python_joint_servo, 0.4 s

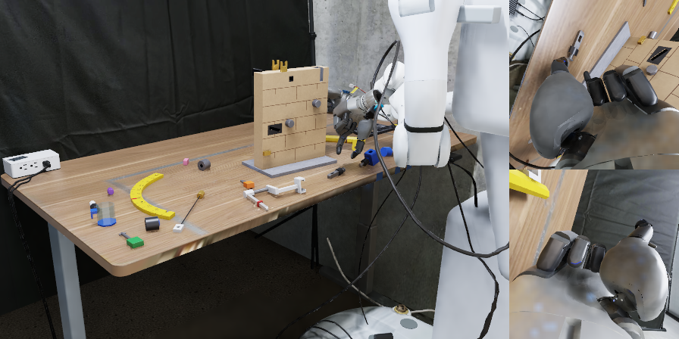R joints -49 -30 -20 -78 38 16 4, 655 -183 186, 39 92 1, -84 35 41, 95, tips -95 -112 222, -93 -224 221, -38 -138 130, -17 -140 127, 0 -149 119. L joints 65 7 54 -122 128 11 -68, 349 -31 63, 5 44 -90, 100 -9 1, 42, tips -58 145 220, -60 199 221, -22 149 125, -2 151 121, 15 158 110. Camera -520 1135 496, 69 -64 -32, -68 -73 0
right.servo_j([-0.847, -0.526, -0.356, -1.359, 0.669, 0.279, 0.066])
right.gripper.move(0.095)
right.move_thumb(-0.095, -0.112, 0.222)
right.move_index(-0.093, -0.224, 0.221)
right.move_middle(-0.038, -0.138, 0.130)
right.move_ring(-0.017, -0.140, 0.127)
right.move_little(0.000, -0.149, 0.119)
left.servo_j([1.131, 0.121, 0.950, -2.125, 2.234, 0.191, -1.187])
left.gripper.move(0.042)
left.move_thumb(-0.058, 0.145, 0.220)
left.move_index(-0.060, 0.199, 0.221)
left.move_middle(-0.022, 0.149, 0.125)
left.move_ring(-0.002, 0.151, 0.121)
left.move_little(0.015, 0.158, 0.110)

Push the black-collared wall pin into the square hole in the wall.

left.servo_j([1.151, 0.129, 0.936, -2.114, 2.229, 0.200, -1.153])
left.gripper.move(0.041)
